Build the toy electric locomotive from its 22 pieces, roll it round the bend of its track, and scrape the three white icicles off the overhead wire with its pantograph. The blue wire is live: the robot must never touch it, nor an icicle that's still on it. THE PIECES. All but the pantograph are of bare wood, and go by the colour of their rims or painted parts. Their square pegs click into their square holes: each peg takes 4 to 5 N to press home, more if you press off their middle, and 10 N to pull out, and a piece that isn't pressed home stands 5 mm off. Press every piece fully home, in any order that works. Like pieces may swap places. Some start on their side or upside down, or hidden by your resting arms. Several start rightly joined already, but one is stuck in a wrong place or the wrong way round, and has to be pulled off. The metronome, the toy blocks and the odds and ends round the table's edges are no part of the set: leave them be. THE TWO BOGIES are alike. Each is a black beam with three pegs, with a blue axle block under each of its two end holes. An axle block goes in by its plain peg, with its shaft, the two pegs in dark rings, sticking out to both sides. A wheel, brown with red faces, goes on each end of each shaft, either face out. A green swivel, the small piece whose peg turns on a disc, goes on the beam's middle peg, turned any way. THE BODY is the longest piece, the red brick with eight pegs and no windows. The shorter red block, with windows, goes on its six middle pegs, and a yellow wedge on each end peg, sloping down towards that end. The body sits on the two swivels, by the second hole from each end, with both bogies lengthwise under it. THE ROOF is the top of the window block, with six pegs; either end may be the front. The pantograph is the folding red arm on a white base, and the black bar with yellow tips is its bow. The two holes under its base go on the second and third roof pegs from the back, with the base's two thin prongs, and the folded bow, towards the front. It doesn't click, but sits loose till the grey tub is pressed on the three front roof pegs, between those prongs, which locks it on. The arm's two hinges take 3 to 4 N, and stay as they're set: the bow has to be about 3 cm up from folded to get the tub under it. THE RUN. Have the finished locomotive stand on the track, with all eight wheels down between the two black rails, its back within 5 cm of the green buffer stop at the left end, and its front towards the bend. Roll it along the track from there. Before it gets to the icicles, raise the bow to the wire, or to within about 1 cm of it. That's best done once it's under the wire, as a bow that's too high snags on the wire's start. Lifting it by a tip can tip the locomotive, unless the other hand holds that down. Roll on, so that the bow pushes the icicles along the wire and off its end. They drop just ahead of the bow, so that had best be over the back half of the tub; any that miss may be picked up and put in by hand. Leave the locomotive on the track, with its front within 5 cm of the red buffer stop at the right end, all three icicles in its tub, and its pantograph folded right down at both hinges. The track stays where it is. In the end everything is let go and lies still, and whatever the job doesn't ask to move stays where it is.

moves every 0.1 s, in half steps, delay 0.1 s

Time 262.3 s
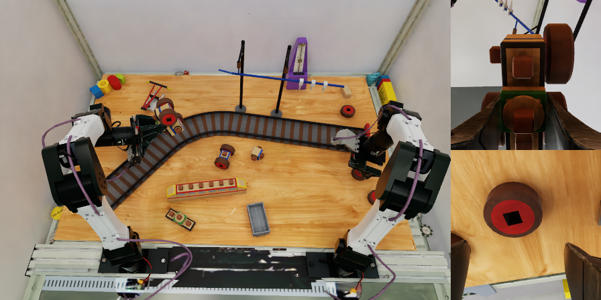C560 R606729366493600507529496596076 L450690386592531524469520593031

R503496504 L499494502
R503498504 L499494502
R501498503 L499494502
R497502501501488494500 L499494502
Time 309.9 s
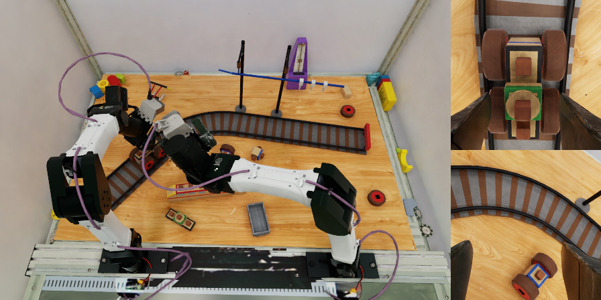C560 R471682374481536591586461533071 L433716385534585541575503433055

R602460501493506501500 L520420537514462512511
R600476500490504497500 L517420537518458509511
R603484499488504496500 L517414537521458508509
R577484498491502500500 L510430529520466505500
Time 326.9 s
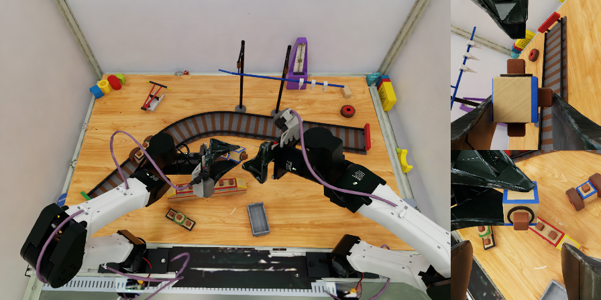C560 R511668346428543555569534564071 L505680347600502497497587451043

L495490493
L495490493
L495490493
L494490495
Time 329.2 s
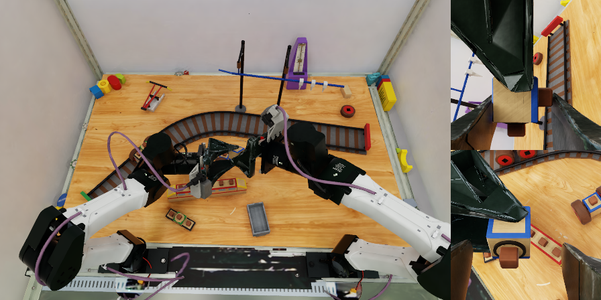C560 R504672351427542554568536564071 L504678346600501496497588453043

R486502506
R489500504
R492496503
R492498503
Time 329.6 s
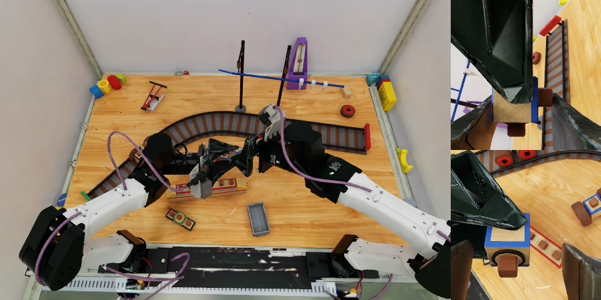C560 R503673352427542554568536564071 L504679346600501496497588452043

R493498501
R493498501
R493498501
R493500501
R493498501
R493498501
R493500501
R493498501
R493500501
R493500501
R493498501
R493500501
R493500501
R493500501
R493500501
R493500501
R495498502
R496498503
R498494504
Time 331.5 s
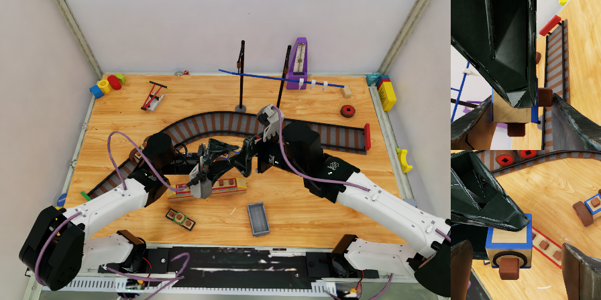C560 R502674352427543553568536564071 L504679346600501496497588452043

R499490502
R499490502
R497488501
R496488498
R496488498
R497488501
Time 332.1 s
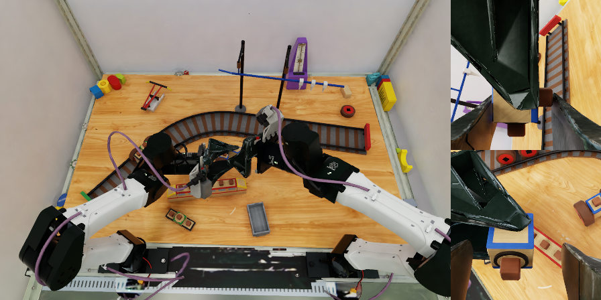C560 R502674351427543553567536565071 L504679346600501496497588452043

R498488504
R500488504
R500486504
R500486504
R500486504
R500486504
R500486504
R500486504
R500486504
R501488503
R501492503
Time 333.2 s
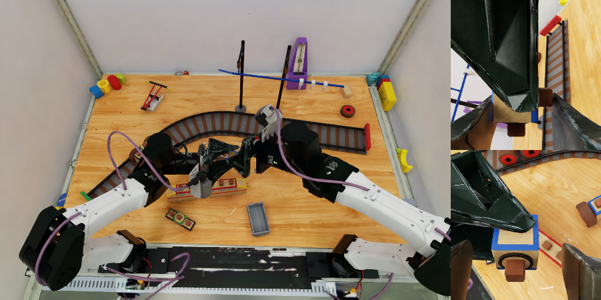C560 R501673351426542552567536565071 L504678346600501496497588452043

hold
hold
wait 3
R502500501501502498460
R503502499501502498460
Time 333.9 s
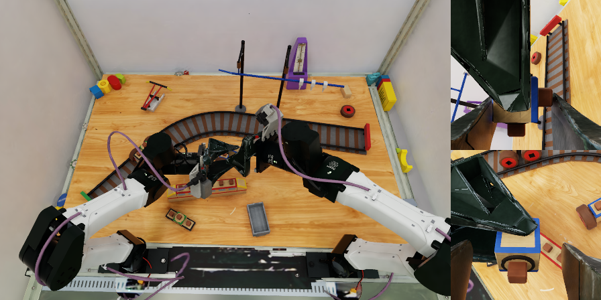C560 R501672351426542553567536565066 L504678346600501496497588452043

R503502499500500500460
R503502499500500500485
R500502496500498500488
R500502496500498500489
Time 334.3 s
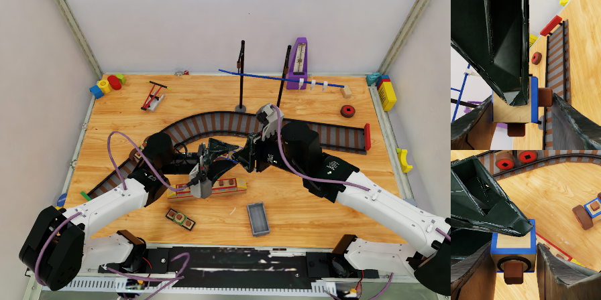C560 R502672352427542555568535564031 L504678346600501496497588453043

R500502496500496500489
R500502496
R498502495
R500502496
R500502496
R500502496
R500502496
R500502496
R500502496
R500502496
R500502496
R500502496
R500502496
R500502496
hold
R500502496
R500502496
R500502496
R500502496
R500502496
R498502495
R498502495
R498502495
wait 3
L500502500499500502522
L500502500499500502522
L500502500499500502519
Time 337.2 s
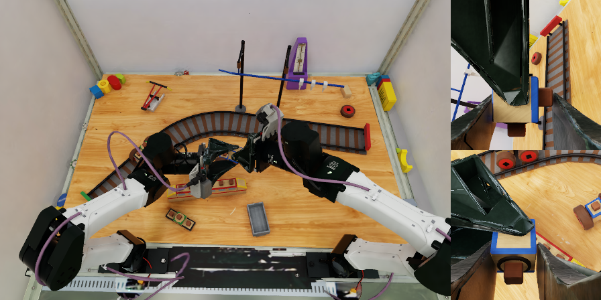C560 R501672351426541553567536565031 L504678346600501496497588453053

R504504506
R505506512501508498490
R505506512501508498490
R505506512501508498490
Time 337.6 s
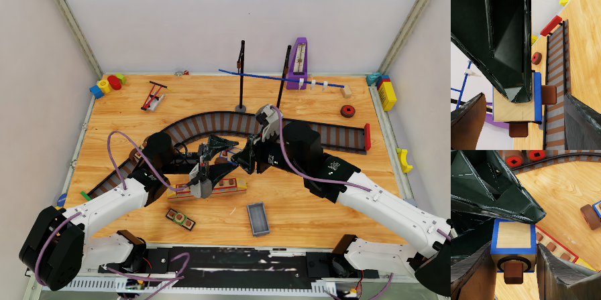C560 R501671350425541551565537566031 L504678346600501496497588453064

R505504512501508498490
R505502512501508498490
R505502512501508498490
R505502512501508498490
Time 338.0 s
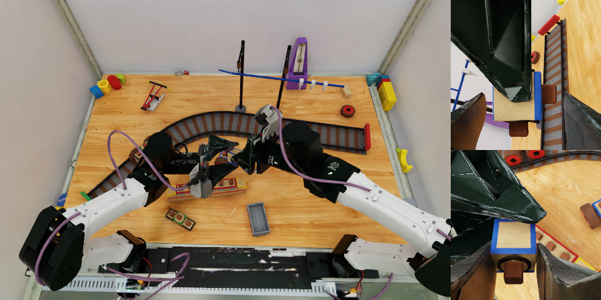C560 R501672350425541551565537566031 L504679346600502496496588452064

R505502512501508498490
R505502512501508498490
R504502511501508498490
R505502509501506498490
R503502508
R502502505
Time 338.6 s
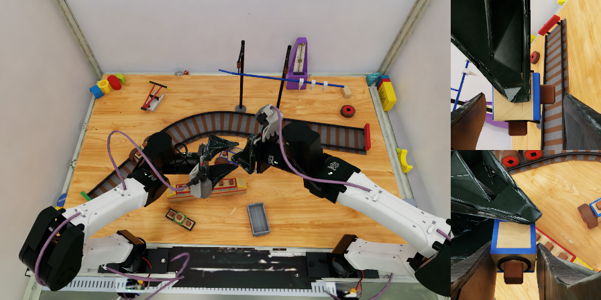C560 R501672351426541552566536566031 L504679346600502496496588452064

R502502505
R502502505
R502502505
R502502505
R502502505
R500502504
hold
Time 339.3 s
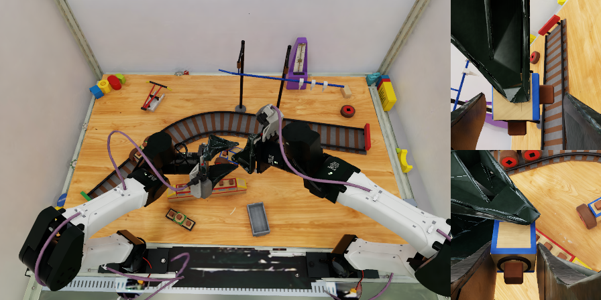C560 R501672351426541553567536565031 L504679346600502496496588452064

hold
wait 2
L484498501
L470498501
L446500500
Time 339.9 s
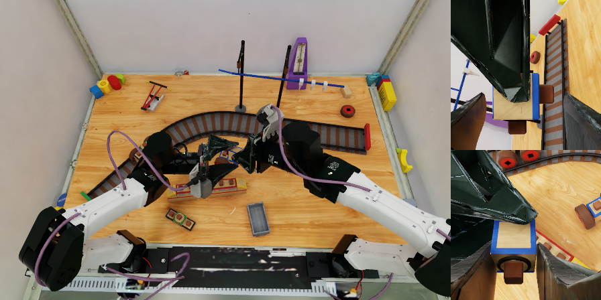C560 R502672351426541553567536565031 L504678347600502496497588453064

L431508495
L429520481486502511492
L435532468472500522492
L450552457458498531494
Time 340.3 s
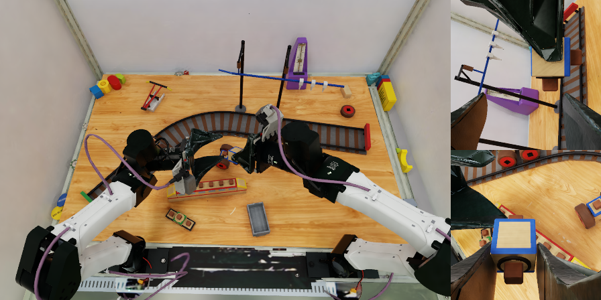C560 R501672351427542553567536565031 L493673349600500501501590456059

L459566457453494537500
L464586460448490543500
L462604464445488549500
L461608465446484551500
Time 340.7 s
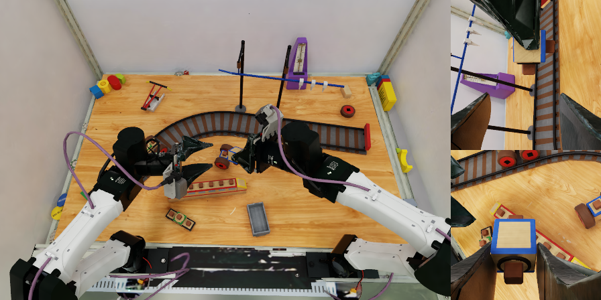C560 R501672351427542553567536565031 L487675343599513504491583445056

L460606463451484554500
L460602458456486554500
L459596456459488556500
L459592456463490557500
